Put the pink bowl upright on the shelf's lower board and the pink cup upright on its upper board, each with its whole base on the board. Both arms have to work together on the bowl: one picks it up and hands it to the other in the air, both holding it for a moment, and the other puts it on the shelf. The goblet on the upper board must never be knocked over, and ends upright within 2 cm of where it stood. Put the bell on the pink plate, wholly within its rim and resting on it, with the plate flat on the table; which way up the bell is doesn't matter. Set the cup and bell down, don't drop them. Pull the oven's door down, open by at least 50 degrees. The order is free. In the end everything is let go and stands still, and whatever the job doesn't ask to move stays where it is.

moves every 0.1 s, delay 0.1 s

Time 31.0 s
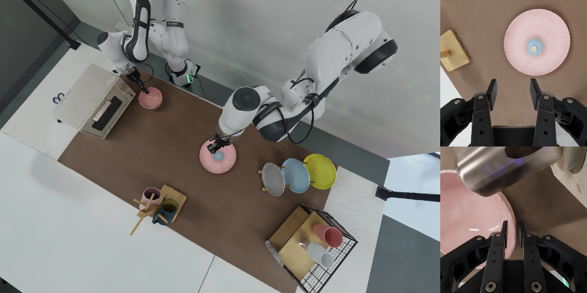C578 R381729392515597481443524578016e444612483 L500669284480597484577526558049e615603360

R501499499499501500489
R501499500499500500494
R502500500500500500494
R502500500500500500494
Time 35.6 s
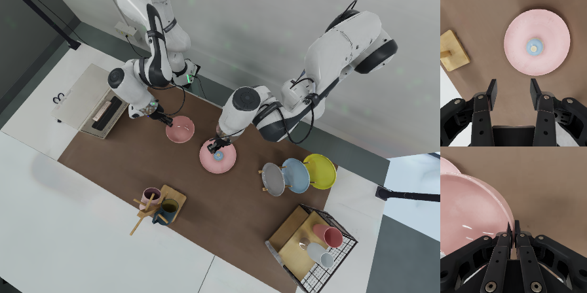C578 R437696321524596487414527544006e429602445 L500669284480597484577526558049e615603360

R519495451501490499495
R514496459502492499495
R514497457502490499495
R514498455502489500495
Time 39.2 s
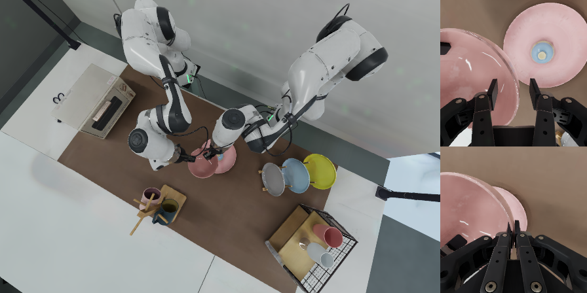C578 R466691274527596495406528521006e431620395 L494690280480597485578525558038e607603353

L504502502500499500470
L504499502500499500487
R501500502 L503498502500500500493
R502500502 L503498502500500500493
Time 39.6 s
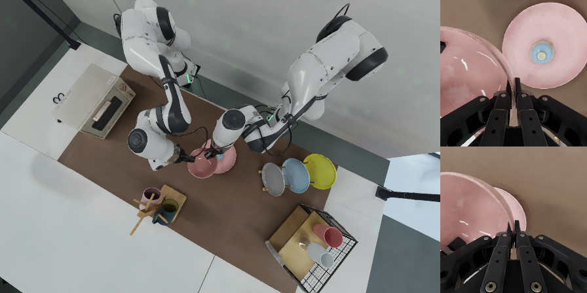C578 R466691274527596495406527521006e431620395 L494691280480597485577525558007e607603354

R502500502 L503498502500500500493
R502500502 L503498502
R501500502 L503498502
L502498501
L501498501
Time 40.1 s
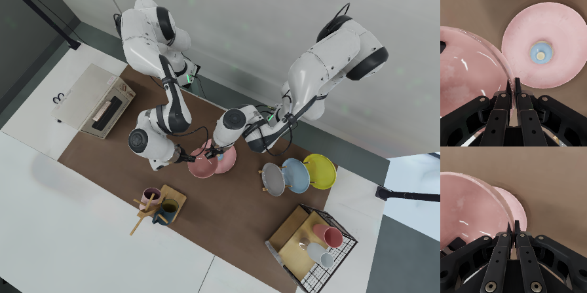C578 R466692274527596495406527521006e431620395 L495691280480597485577525559007e607603354

L501498501
hold
hold
hold
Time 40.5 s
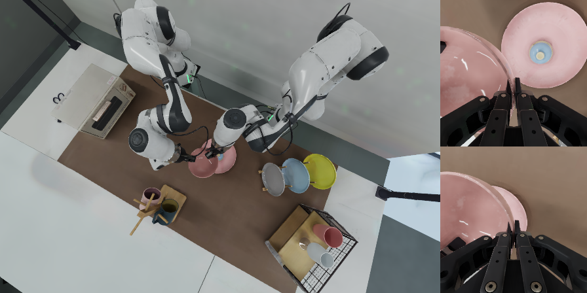C578 R467691274527596495406527521006e431620396 L495691280480597485577525559007e607603354

hold
hold
hold
R499501499500500500540
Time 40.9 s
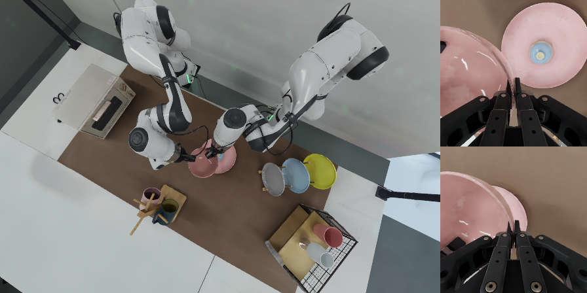C578 R467691274527596495406527521006e431620396 L495691281480597485577526559007e607603354

R499501499500500500540
R499501499500500500540
R500500499500500500527
R502499500500500500515
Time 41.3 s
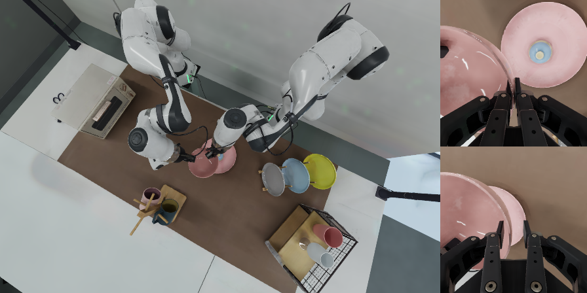C578 R466692274527596495406527521037e431620396 L495691280480597485577525559007e608603354

R502499500
R502499500
R502499500
R502499500
R502499500
R502499500
R502499500
hold
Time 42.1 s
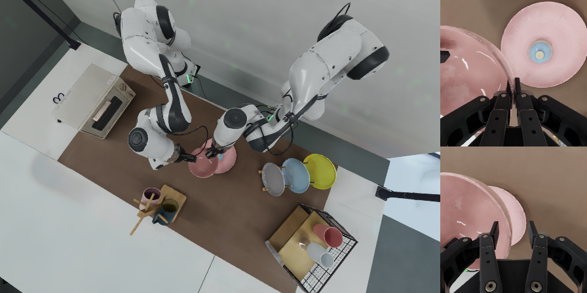C578 R466692274527596495406527521046e431620396 L495691280480597485577525558007e608603354

R497485500
R492471501
R488458502
R488463503
